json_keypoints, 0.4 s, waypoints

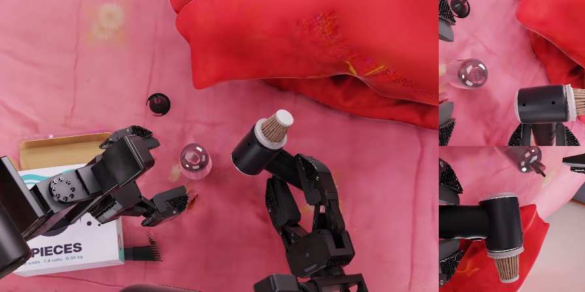R 295 -124 92, 95 19 -25, 31 -59 74, 41. L 317 53 85, 28 -59 -75, -91 -42 -1, 72. Camera 169 -7 994, 19 -2 -98, -9 -100 0
{"right": {"points": [181.4, -146.3, 122.2, 285.8, -105.4, 69.5, 305.0, -141.8, 115.0]}, "left": {"points": [282.6, 124.6, 175.8, 275.0, 34.0, 85.1, 358.0, 72.8, 85.6]}}

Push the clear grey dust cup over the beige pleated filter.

{"right": {"points": [181.4, -146.2, 122.2, 292.3, -117.7, 84.9, 298.5, -129.5, 99.7]}, "left": {"points": [298.7, 84.6, 124.8, 290.7, -6.2, 34.3, 374.0, 32.2, 34.8]}}
